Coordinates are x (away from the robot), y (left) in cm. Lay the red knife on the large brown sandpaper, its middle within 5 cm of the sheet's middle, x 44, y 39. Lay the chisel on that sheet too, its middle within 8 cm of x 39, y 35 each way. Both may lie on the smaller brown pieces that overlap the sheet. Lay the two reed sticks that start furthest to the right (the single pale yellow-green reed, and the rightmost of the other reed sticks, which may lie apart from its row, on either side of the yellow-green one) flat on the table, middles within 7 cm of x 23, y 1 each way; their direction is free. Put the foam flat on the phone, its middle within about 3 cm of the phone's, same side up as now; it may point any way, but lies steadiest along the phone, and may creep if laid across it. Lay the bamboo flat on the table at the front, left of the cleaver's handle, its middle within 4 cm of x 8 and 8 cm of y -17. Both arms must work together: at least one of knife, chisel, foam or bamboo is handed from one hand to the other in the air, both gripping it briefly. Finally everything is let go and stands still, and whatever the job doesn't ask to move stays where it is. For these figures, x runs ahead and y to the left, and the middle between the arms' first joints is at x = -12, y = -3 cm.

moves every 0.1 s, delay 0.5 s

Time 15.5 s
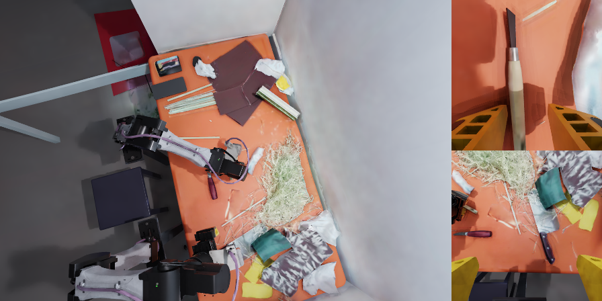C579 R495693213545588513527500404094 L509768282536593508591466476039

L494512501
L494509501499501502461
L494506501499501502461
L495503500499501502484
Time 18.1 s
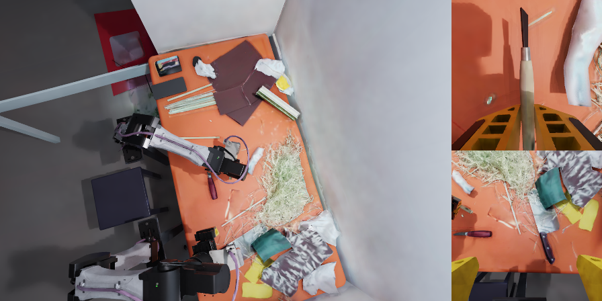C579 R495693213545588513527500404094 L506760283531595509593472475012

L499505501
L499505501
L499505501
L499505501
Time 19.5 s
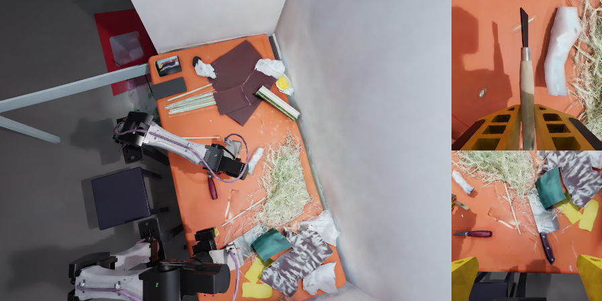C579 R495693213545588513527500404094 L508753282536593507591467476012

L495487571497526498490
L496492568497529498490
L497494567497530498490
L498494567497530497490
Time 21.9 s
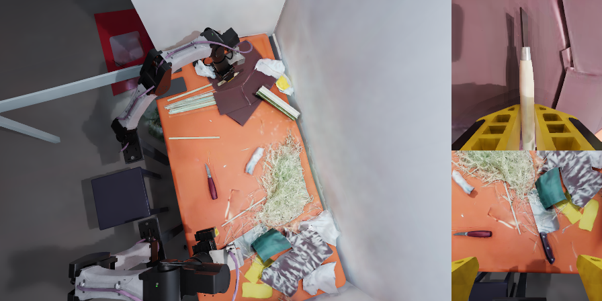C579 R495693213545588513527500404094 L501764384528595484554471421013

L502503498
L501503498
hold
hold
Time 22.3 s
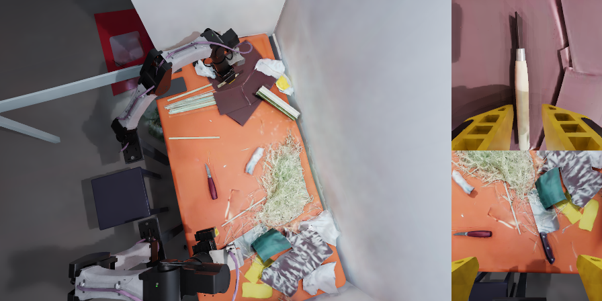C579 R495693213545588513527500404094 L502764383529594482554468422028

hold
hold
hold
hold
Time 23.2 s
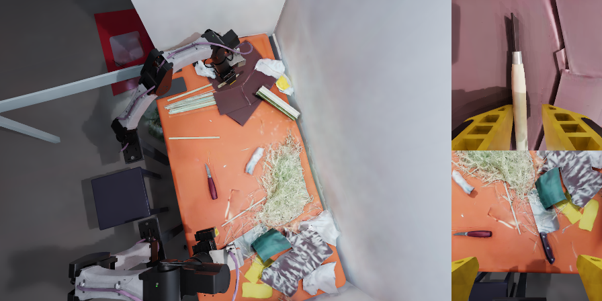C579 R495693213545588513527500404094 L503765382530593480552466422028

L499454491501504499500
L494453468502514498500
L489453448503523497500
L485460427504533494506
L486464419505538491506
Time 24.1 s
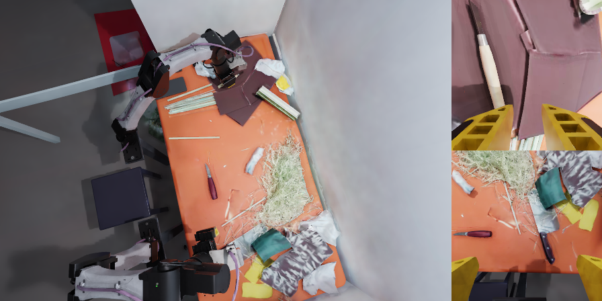C579 R495693213545588513527500404094 L501757372526594476541467415029

L495482423503541479505
L496482422502540478500
L495483421501540478506
L494484421499539478500
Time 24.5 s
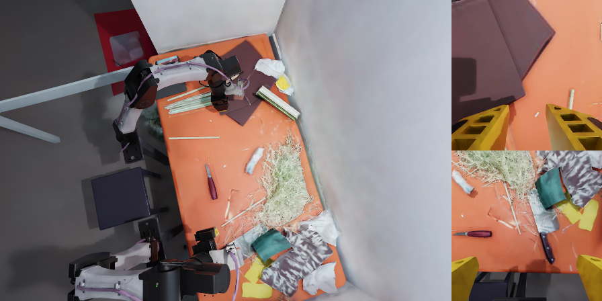C579 R495693213545588513527500404094 L495753343518593468500467406036

L494485421498539477505
L494485421497538476500
L494485420496537475505
L494485420495536475500
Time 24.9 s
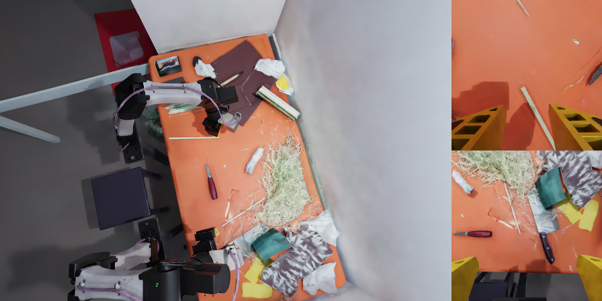C579 R495693213545588513527500404094 L491753316514591461455471415042

L497493430495528478500
L499501440495521482500
L502505460496511487500
L506508475496504491500
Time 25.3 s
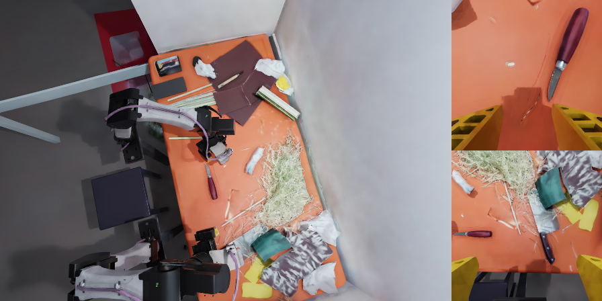C579 R495693213545588513527500404094 L486754289510589455420480443048

L507506489497500495500
L506503495498498497500
L505498498498498498500
L504496499499498498500
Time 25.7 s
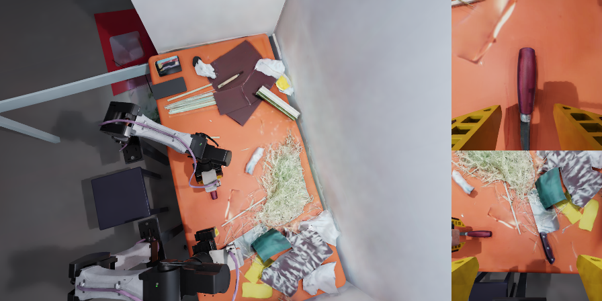C579 R495693213545588513527500404094 L482756266509586449404494472051

L502497500
L502497500
L501497500
L501497500
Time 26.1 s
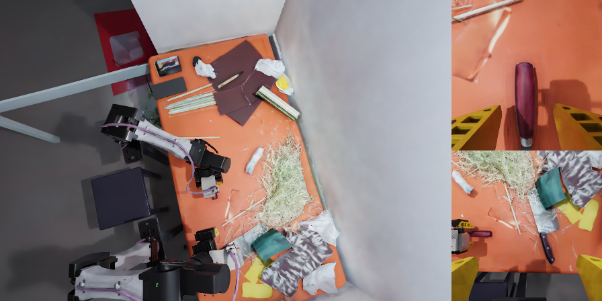C579 R495693213545588513527500404094 L483758262512584447403498476051

L501497501
L501497501
L501497500
L501497501
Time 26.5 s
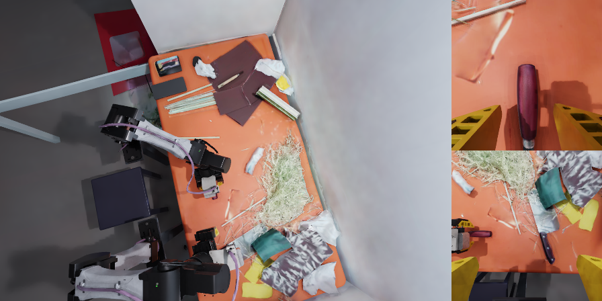C579 R495693213545588513527500404094 L484758261513584447403499475051

L501497501
L501497500
L502500499
L502503497
L503512496
L503522495
L502529496
L501535498
L500531499
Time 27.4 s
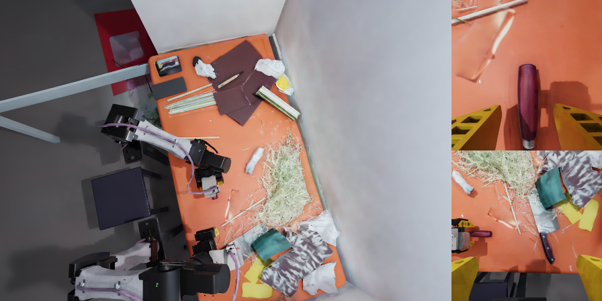C579 R495693213545588513527500404094 L484758261513584447403499474051

L501523499
L502515498
L502512499
L499512499
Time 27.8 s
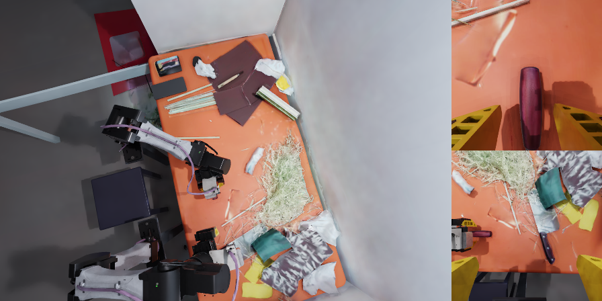C579 R495693213545588513527500404094 L485761260515583446403501474051

L498513500500500503500
L497513500501500503500
L497513500501500504500
L497511500501500503500
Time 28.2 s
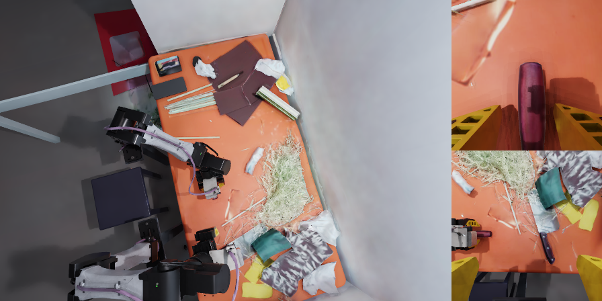C579 R495693213545588513527500404094 L485765260516583446403501474051

L498506500
hold
hold
hold
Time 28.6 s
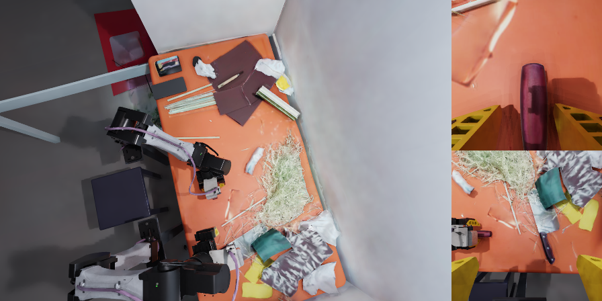C579 R495693213545588513527500404094 L486766260516583446404501474051

L500499499500500500460
L500499500500500500460
L500499500500500500468
L500500500500500500474
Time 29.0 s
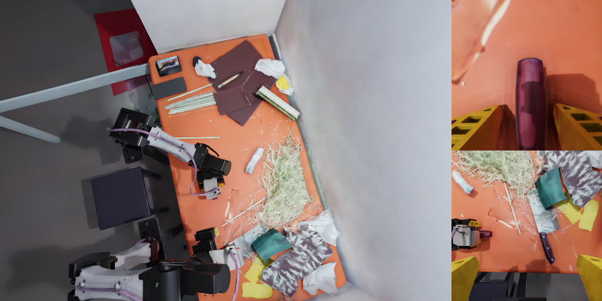C579 R495693213545588513527500404094 L485769260514584447404499474051

L500500500500500500474
L501500500500500500474
L500500500
hold
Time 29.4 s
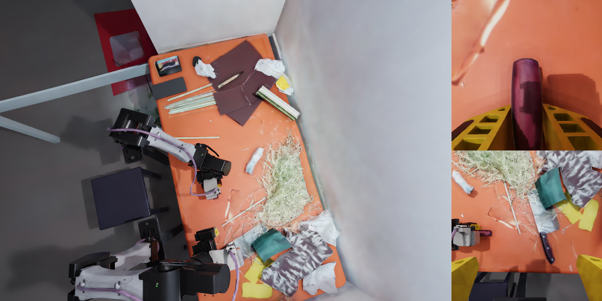C579 R495693213545588513527500404094 L485769260514584447403499474027

L500494500
L500489500
L501471500
L501455500
L502447499
L504446499498500497490
L502462500
L499477501
L498486500
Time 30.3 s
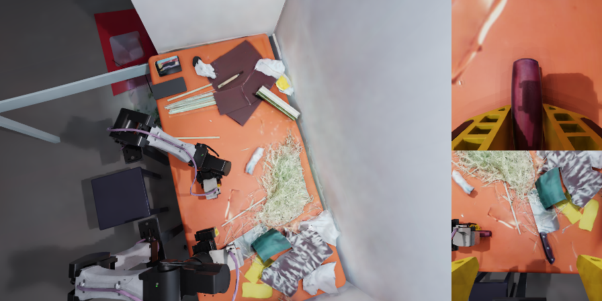C579 R495693213545588513527500404094 L484768260512584448404497474027

L500486499
L502485498499500497490
L503484499498500497490
L504485499498500497490
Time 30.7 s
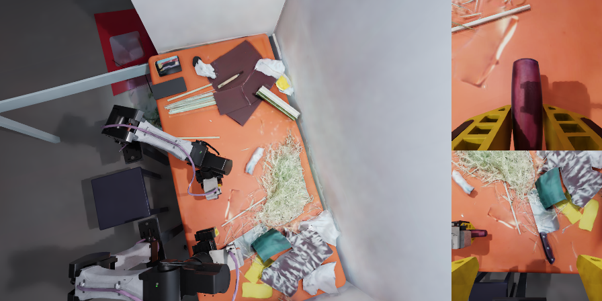C579 R495693213545588513527500404094 L485757260513584447404498474027

L504487498498500497490
L503492497
L501497498
hold
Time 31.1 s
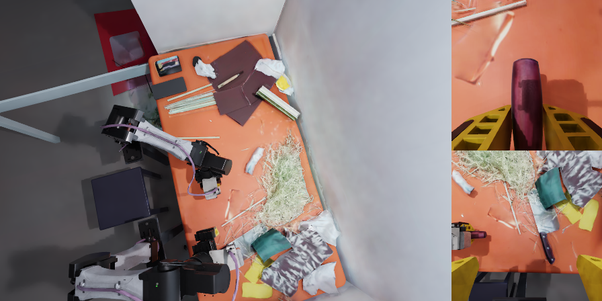C579 R495693213545588513527500404094 L484757260511585448404497474027

hold
hold
hold
L501497507501498501490
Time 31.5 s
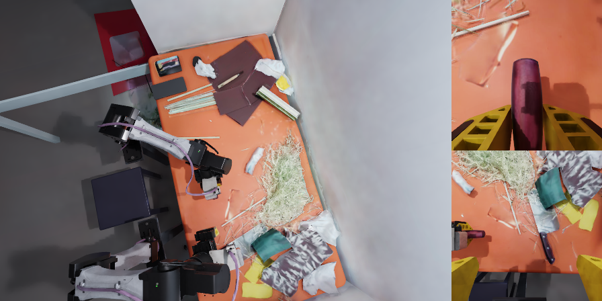C579 R495693213545588513527500404094 L485753260514584447404499474027

L503494514502495502490
L507488534505488505490
L512484552507481507490
L515486572510474509490
L515492582512469511490
L512501588513466512490
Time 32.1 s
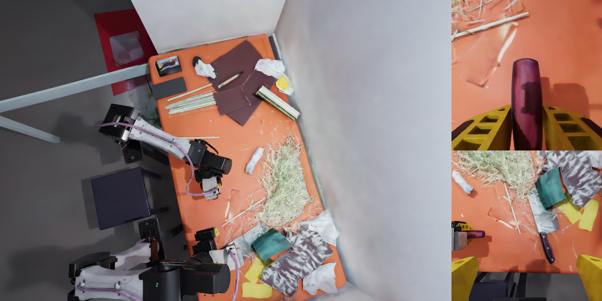C579 R495693213545588513527500404094 L485753260513584447404499474027

L510506589513465512490
L510508589512464511490
L512509589512464509490
L514512589511463508490
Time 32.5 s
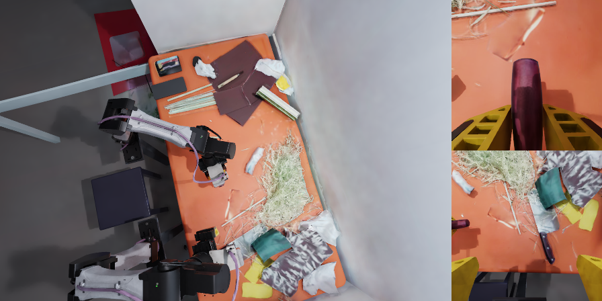C579 R495693213545588513527500404094 L490747275519586453411495455027

L514517590511463508490
L513520590509462507490
L513519590509462505490
L514517590508461502490
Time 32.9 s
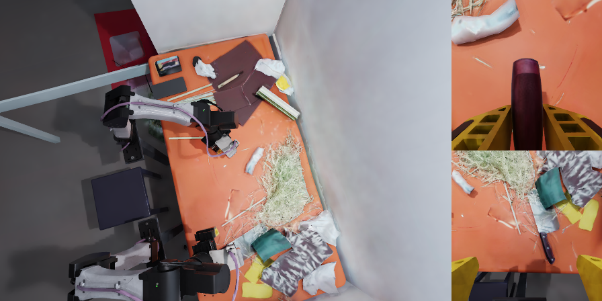C579 R495693213545588513527500404094 L496745303526591469433494426027

L517515590508461500490
L518514591507461497490
L519514592507461495490
L519514593506461493490
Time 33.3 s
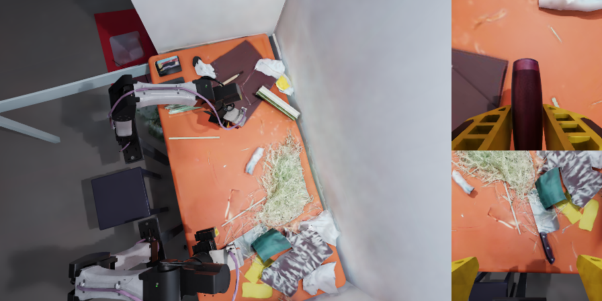C579 R495693213545588513527500404094 L502745330532594487466498406027

L519514594505461491490
L519515592505463489490
L518516591504464488490
L516524579504470490490
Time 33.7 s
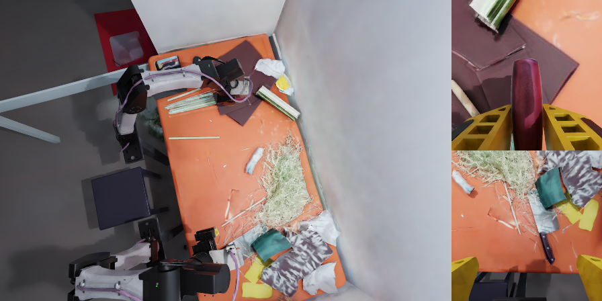C579 R495693213545588513527500404094 L507746357536593504505503400027

L514531569504476492490
L508541548503484496490
L505547534503490499490
L502544521503494501490
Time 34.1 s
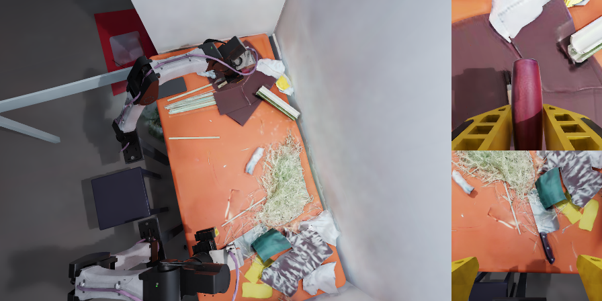C579 R495693213545588513527500404094 L513747384542588521541502409027

L502538516504496501490
L501528513504497500490
L499524512504497501490
L496525510503497502490
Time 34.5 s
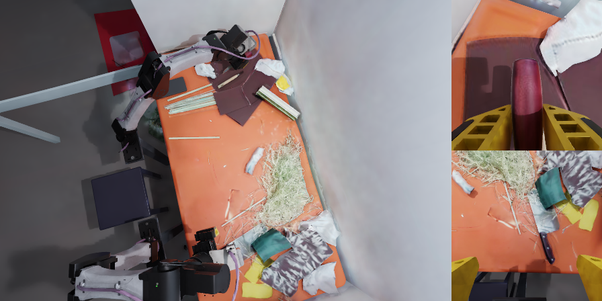C579 R495693213545588513527500404094 L517753402544584530559498419027

L494525509502496503490
L493526508502496504518
L493526508502497504518
L493526508502497504516
